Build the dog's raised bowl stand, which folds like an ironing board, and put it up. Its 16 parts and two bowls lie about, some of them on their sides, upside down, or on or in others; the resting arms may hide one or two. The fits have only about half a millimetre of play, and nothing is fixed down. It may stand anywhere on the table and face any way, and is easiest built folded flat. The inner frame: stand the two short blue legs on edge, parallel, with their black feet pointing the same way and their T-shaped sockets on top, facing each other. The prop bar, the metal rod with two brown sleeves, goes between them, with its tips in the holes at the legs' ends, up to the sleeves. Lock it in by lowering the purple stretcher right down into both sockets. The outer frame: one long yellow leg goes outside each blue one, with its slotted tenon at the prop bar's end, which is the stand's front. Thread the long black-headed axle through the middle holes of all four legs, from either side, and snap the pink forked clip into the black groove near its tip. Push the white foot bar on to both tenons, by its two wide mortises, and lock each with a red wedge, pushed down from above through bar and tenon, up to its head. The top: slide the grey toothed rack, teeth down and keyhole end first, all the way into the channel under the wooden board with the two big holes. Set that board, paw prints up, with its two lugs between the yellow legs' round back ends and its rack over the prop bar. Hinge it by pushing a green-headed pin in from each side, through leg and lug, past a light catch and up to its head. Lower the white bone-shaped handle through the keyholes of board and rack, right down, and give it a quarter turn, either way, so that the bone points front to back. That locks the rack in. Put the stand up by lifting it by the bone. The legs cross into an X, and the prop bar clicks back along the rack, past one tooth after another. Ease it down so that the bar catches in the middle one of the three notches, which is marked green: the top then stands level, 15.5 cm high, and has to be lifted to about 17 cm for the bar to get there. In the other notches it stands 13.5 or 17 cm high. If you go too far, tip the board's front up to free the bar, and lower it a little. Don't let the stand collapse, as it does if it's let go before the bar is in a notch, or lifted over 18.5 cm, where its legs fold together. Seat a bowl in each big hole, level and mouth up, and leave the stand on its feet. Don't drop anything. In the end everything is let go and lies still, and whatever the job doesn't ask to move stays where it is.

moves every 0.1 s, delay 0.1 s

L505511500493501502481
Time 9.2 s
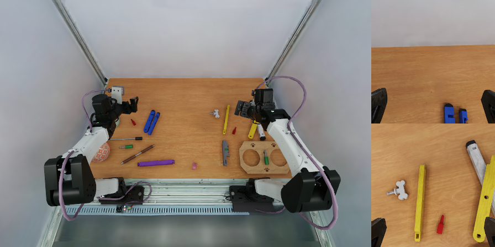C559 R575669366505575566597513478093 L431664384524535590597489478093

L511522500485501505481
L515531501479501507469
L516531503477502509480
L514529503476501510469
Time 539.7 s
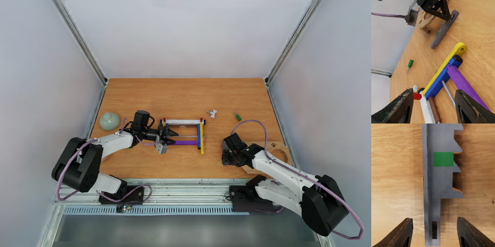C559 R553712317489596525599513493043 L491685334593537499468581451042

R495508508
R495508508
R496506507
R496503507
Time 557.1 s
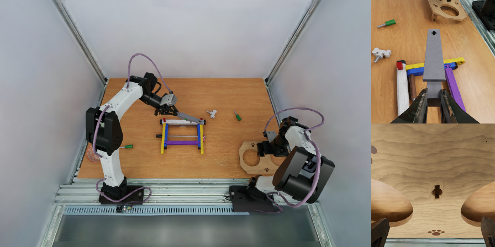C559 R603705318501600495600499498087 L492669360580555478477496403014

R502516503
R502514503
R502513503
R501513502
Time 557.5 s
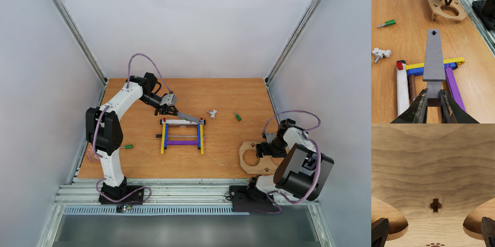C559 R604709319501600496600499498087 L492669360580555478477496403013

R501513501
R500513501
R500510500
R500507501
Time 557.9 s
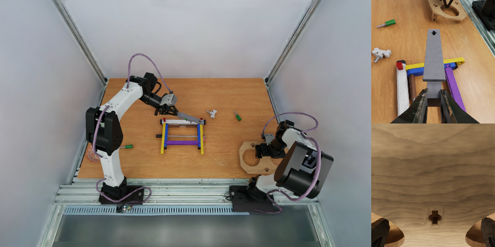C559 R604712319501600496600498498087 L492669360580555478477496403013

R500504501
R500504500
R500504499
R499504499
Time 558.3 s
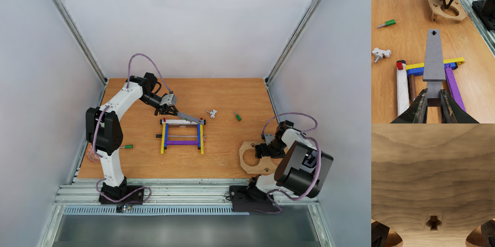C559 R604712319502600497600498498087 L492669360580555478477496403014

R499503499
hold
hold
hold
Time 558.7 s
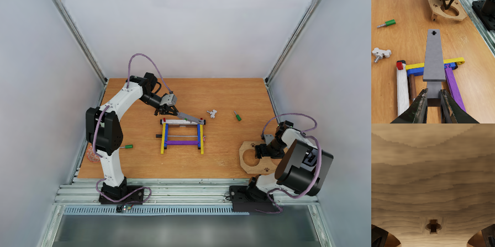C559 R604713319501600495600499498087 L492669360580555478477496403014

hold
R500500500499499500460
R500500500499499500460
R500500500500499500460
R500499500500500499460
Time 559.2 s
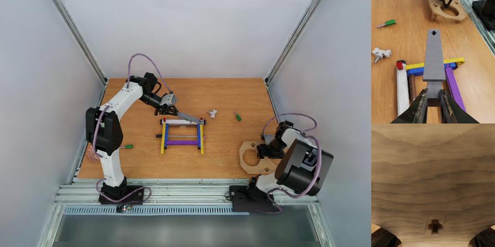C559 R604713319501600495600499498064 L492669360580555478477496403014

R500499500500500499460
R500499500500500499460
R500488500
R500477500
R497470505500504499490
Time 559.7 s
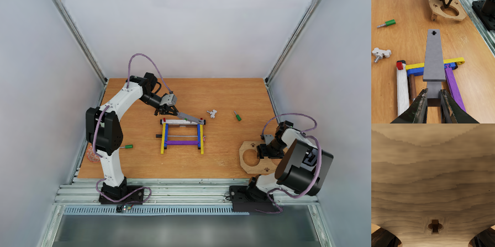C559 R604713319500600495600499498064 L492669360580555478477496403014

R494464512501507499490
R493469515502515498490
R492477512502522499490
R492483508502528499490
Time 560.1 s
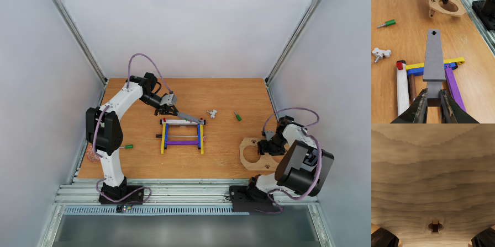C559 R602707322501600494600499491064 L492669360580555478477496403014

R493486508502531500490
R493486511503532499490
R494486513503533499490
R493487514503533500490
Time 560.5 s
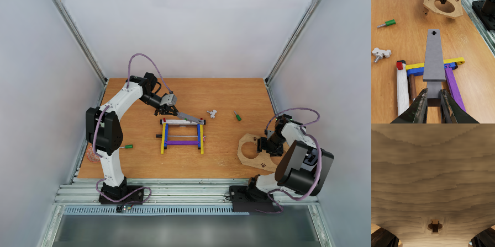C559 R601706322500600493595498469064 L492669360580555478477496403014

R492488514503533500490
R492489514503533500490
R492490513502533501490
R492490514502533501490
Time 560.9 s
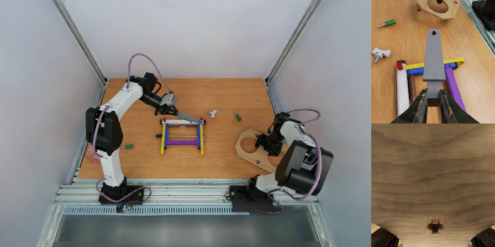C559 R599705325499600494581497441064 L492669360580555478477496403014

R492490514502533501490
R492490514502533500490
R492490514503533500490
R492491514503533500490
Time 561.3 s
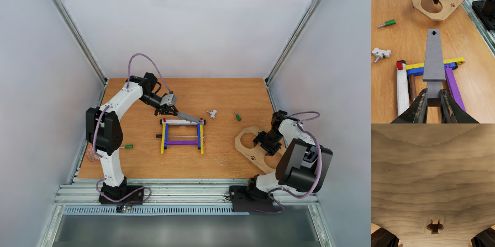C559 R598705327498600494564497424064 L492669360580555478477496403014

R492491514503533500490
R493491516503533500490
R493491517503533500490
R494491517503533500490
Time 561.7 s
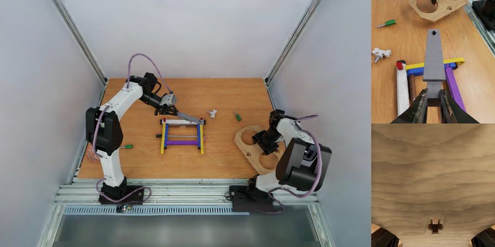C559 R595705328497600494541496409064 L492669360580555478477496403013

R493492516503533500490
R493492516504533500490
R493492517504533500490
R493493519504533500490
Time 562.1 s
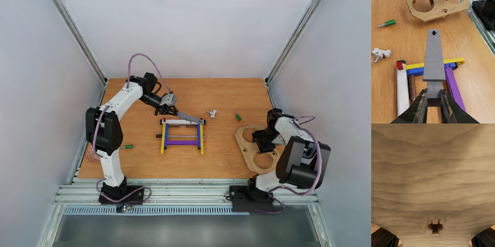C559 R593705330496600495511495401064 L492669360580555478477496403014

R494494520504533500490
R492500521504525500490
R492505522505517499490
R492507521505511499490
